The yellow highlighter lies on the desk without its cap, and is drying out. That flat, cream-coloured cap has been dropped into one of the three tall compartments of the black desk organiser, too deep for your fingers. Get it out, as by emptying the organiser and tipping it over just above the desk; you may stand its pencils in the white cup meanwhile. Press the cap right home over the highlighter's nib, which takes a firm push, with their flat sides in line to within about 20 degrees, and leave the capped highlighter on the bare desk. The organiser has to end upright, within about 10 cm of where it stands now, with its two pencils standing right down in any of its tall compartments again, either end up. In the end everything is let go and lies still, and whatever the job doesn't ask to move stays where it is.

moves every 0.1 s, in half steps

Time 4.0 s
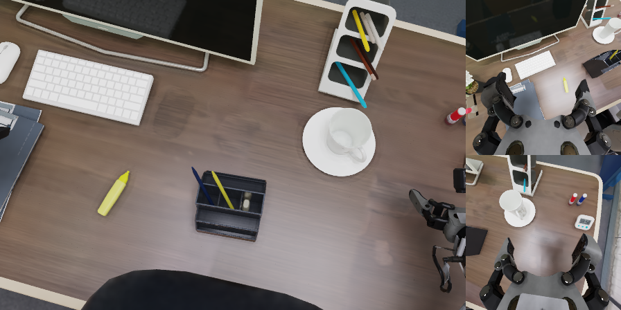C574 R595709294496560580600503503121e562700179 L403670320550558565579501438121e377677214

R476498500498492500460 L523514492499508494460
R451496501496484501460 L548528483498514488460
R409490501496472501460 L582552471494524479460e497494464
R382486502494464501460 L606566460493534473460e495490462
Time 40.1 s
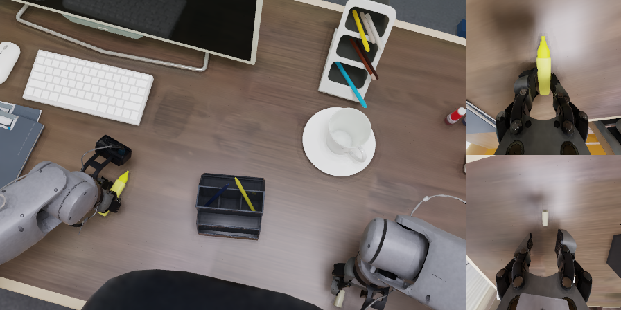C574 R557744248491597476406500534047e608632223 L432757298509599514587499450023e372668237

R497506494e495496507
Re495492507
hold
hold
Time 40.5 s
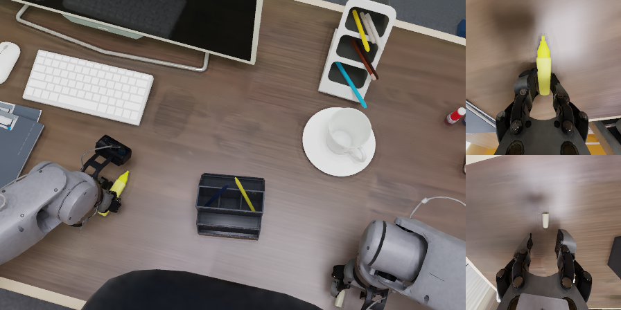C574 R556745247491597475406500534047e607632224 L432757298509599514587499450023e372668237

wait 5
R497518496
R493536495
R494548487
R493550485e482518526
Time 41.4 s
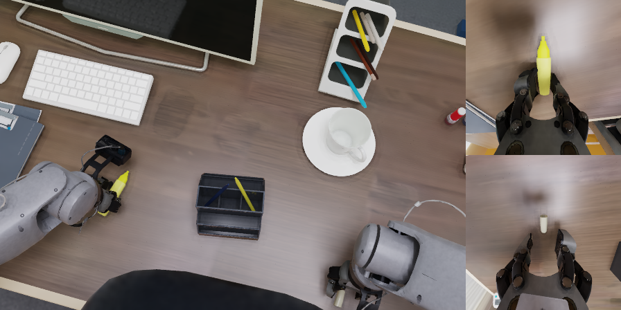C574 R555751247491597476406499535047e606635225 L432757298509599514587499450023e372668237

R495536487e484508525
R502524489
R501512496498500498460
R501506496498500500460
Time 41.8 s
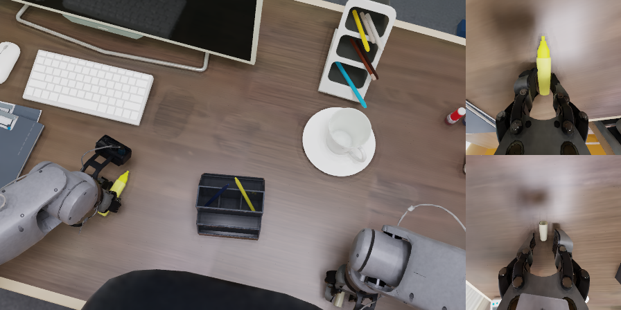C574 R555755245491597475406500534026e604636228 L432757298509599514587499450023e372668237

R500502498500500500465
R502502498500500500484
R502502498500500498486
R502502498500500500486
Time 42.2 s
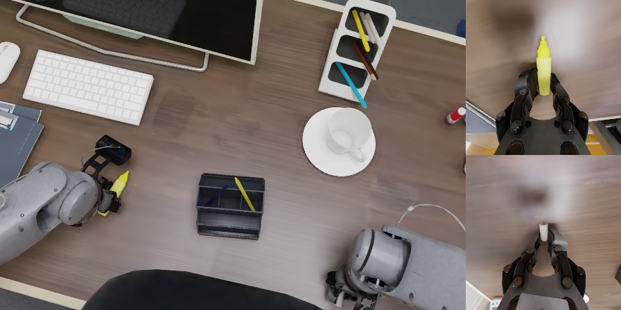C574 R555755245491597476406500534015e604636228 L432757298509599514587499450023e372668237

R500500498500500500486
R500500500
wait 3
R500476500 L500478500
R498452502 L500456500
R490418512505504503490 L508422499500502498490
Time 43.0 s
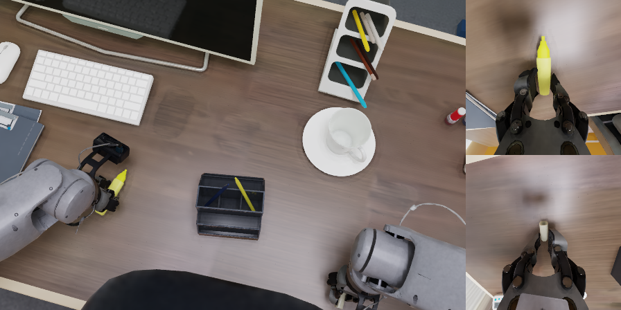C574 R554749245491596475406500535015e605632226 L432751297509599514587499450023e370666238

R483398519507508507490 L515400493495504495490
R457390543515518514490e518438464 L536386483489512484490
R438392562520528519490e514450467 L552384474481518477490
R432394572524530520490 L561384466479520473490
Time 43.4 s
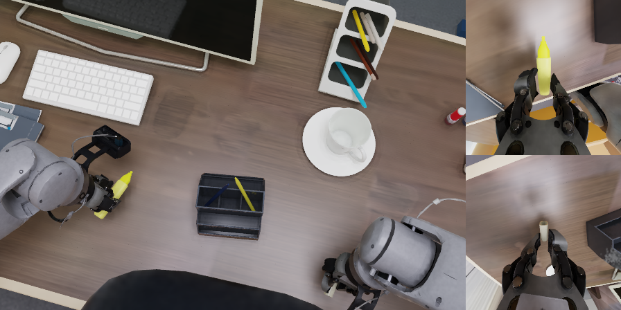C574 R545729252479597486413488548015e609623220 L440729291522598500580482444023e367659241

R428396574524532522490 L565382468478522471490
R424396571525534524490 L566386463476524472490e505478536
R426396571525534524490e503476485 L570388463474524470490e512486543
R425396567524532522490e497468496 L573398456472526469490
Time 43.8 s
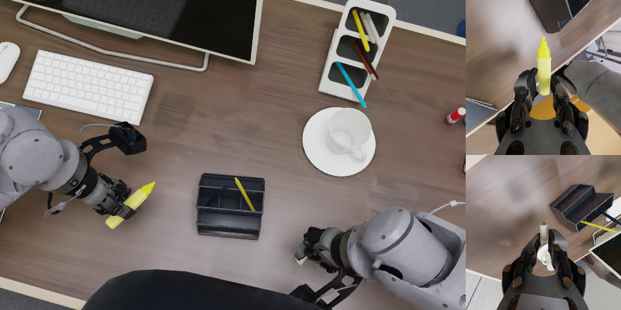C574 R529709266462592509431466564015e611621215 L454707282540588476563454438023e369656247

R428396570526532520490 L583406452469526465490
R423394569526530522490 L592414446464530462490e529490560
R425396567524530522490 L591418442464532460490
R426420550519524517490 L586440458472524469490
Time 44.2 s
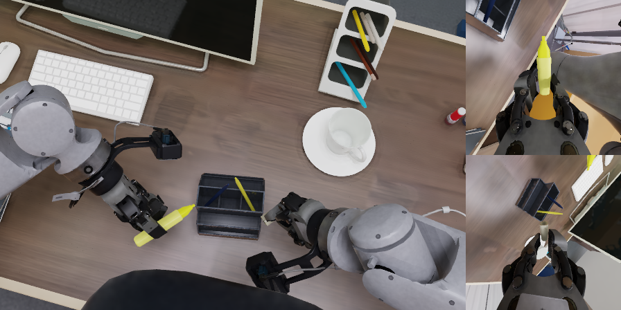C574 R515690280454582533454446571015e609617218 L472690271553566447535426443023e375657257

R429444532514516512490 L582460469478518478490e552518549
R445478508507506507490 L558484485488512488490
R463498497 L536500497497504496490
R482506493 L516504501
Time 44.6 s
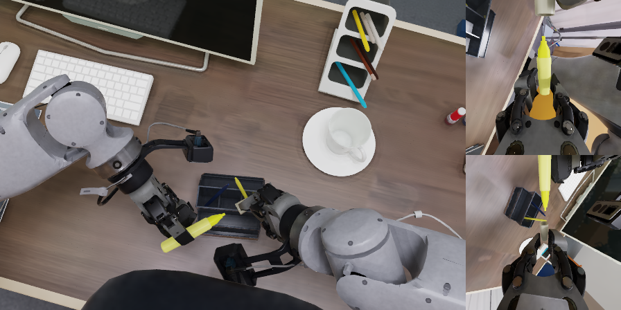C574 R506685282453579539460441570015e605615224 L482687268555558439525419447023e382659264

R491500498 L506500499e499488508
Le497486507
hold
hold
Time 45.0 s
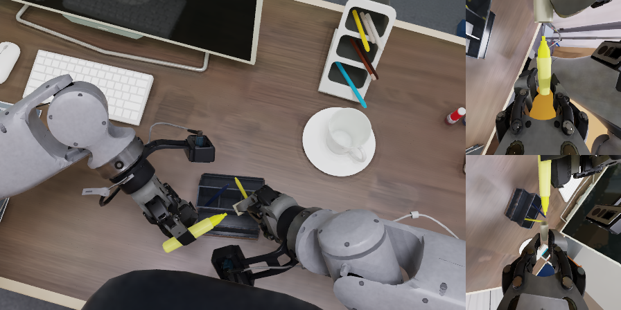C574 R505685282452579539460441570015e604615225 L482687268555558439526419447023e382658265

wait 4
R496500499498500502490 L507500503
R489502498495500505490 L511500504
R485502497494498503490 L513500506
R485502495496498503490 L514500508e504474522
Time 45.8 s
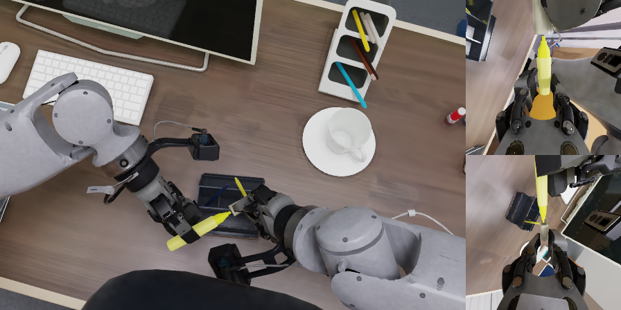C574 R503686282451579537461442572015e604615226 L484687269555557439525419447023e384658266

R484500493 L516500509e504466524
R484500493 L512500508
R482500491 L514500508
R482500491 L515500505
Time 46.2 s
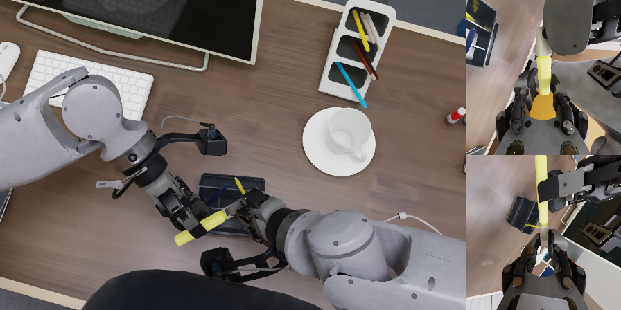C574 R501686280451579537462442572015e602615228 L487687271555558439526419447023e385654269

R482500491 L515500505e510478519
R477498488 L520498507e510472522
R473496485 L520496510
R500500500500500500490 L500500500500500500490
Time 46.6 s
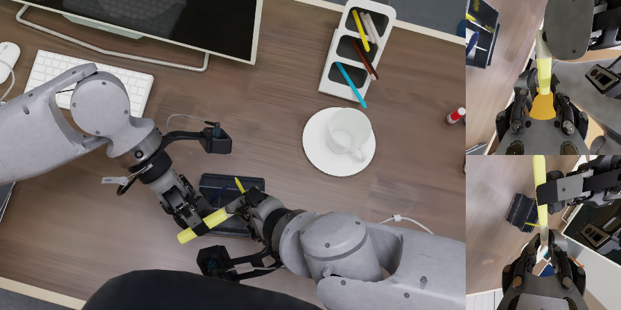C574 R501687281453580539462442572015e601614229 L488688272553558438527420447023e386651272

R500500500500500500490 L500500500
hold
hold
hold
